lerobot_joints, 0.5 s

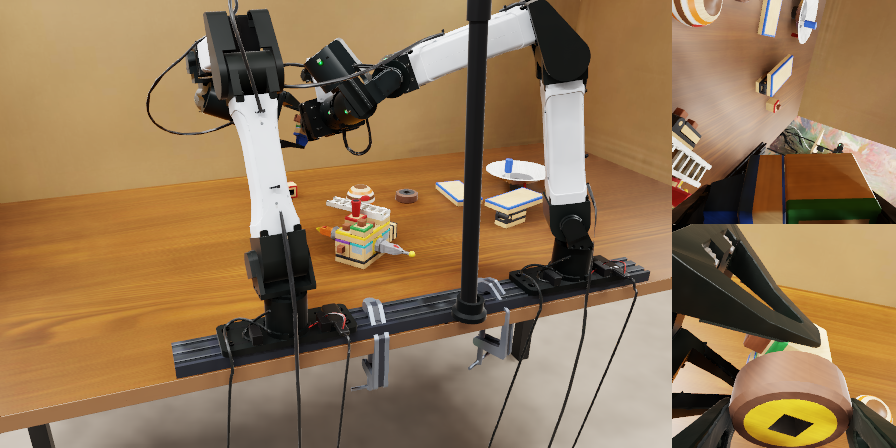R joints 63 100 78 -16 52 23, 324 99 244, 92 8 -39, 14 -98 12, 51. L joints 4 114 97 -81 66 -3, 367 115 223, -1 -92 -39, 19 -38 90, 63. Camera -722 420 517, 87 -30 -40, -33 -95 -1
{"right_j1.pos": 62.7, "right_j2.pos": 100.4, "right_j3.pos": 78.2, "right_j4.pos": -15.8, "right_j5.pos": 51.6, "right_j6.pos": 22.7, "right_grip.pos": 54, "left_j1.pos": 4.4, "left_j2.pos": 114.5, "left_j3.pos": 97.3, "left_j4.pos": -81.0, "left_j5.pos": 66.4, "left_j6.pos": -3.0, "left_grip.pos": 66}

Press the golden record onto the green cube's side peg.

{"right_j1.pos": 62.9, "right_j2.pos": 100.3, "right_j3.pos": 78.2, "right_j4.pos": -15.7, "right_j5.pos": 51.6, "right_j6.pos": 22.8, "right_grip.pos": 12, "left_j1.pos": 4.4, "left_j2.pos": 115.1, "left_j3.pos": 98.8, "left_j4.pos": -84.5, "left_j5.pos": 66.5, "left_j6.pos": -0.5, "left_grip.pos": 24}
